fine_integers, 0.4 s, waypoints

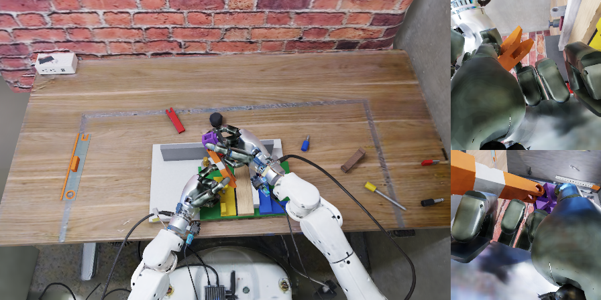R 498 40 274, 20 91 36, -89 2 45, 30, tips 41 -141 240, 42 -183 241, 32 -140 150, 53 -143 142, 67 -149 120. L 443 -4 172, 24 -87 44, 88 0 -48, 27, tips -6 148 237, -7 189 237, 4 149 142, 22 154 132, 41 162 118. Camera 0 22 1123, 48 -2 -88, -5 -100 0
49797,4016,27441,-5656,12557,16017,3028,4123,-14086,23963,4205,-18317,24106,3157,-14032,15001,5319,-14342,14227,6698,-14920,11972,44289,-372,17200,4637,11914,-16394,2713,-601,14831,23687,-720,18918,23685,414,14906,14197,2210,15355,13240,4079,16208,11804

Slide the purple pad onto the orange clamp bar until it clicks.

49909,4468,27338,-5838,12880,15969,0,4115,-14028,23983,4206,-18313,24105,3157,-14032,15002,5319,-14342,14227,6698,-14920,11972,44379,-246,17253,4623,11900,-16364,0,-631,14748,23723,-713,18897,23680,414,14906,14198,2214,15350,13246,4077,16212,11802
